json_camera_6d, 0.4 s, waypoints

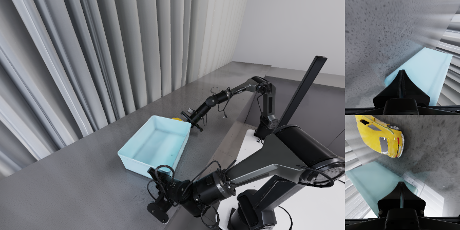R 66 88 763, -66 72 20, 74 66 8, 0. L -51 259 505, -46 24 86, -69 -70 -17, 0. Camera 533, 0 -83 -55
{"right": {"position": [0.066, 0.088, 0.763], "rotation": [0.072, -0.204, 0.976, 0.744, 0.663, 0.084], "gripper": 0.000}, "left": {"position": [-0.051, 0.259, 0.505], "rotation": [-0.561, 0.671, -0.485, -0.690, -0.703, -0.174], "gripper": 0.000}}

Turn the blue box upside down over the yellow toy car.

{"right": {"position": [0.062, 0.026, 0.691], "rotation": [-0.010, -0.221, 0.975, 0.714, 0.681, 0.161], "gripper": 0.000}, "left": {"position": [-0.048, 0.167, 0.477], "rotation": [-0.623, 0.623, -0.472, -0.622, -0.761, -0.183], "gripper": 0.000}}
